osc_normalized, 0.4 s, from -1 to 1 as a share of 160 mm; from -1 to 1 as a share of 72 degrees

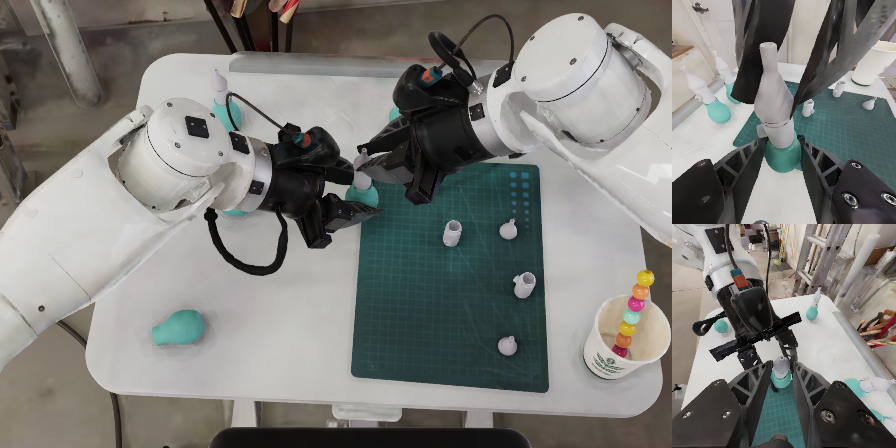R 478 0 145, 17 70 -69, 97 -25 -1, 20. L 477 1 64, 22 -73 -64, -96 -26 -3, 37. Camera 0 0 855, 49 4 -87, 3 -100 -2

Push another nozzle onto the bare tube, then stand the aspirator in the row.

[-0.003, -0.004, -0.003, 0.000, 0.000, 0.000, 1.00, 0.005, -0.002, 0.011, -0.003, -0.003, -0.001, 1.00]
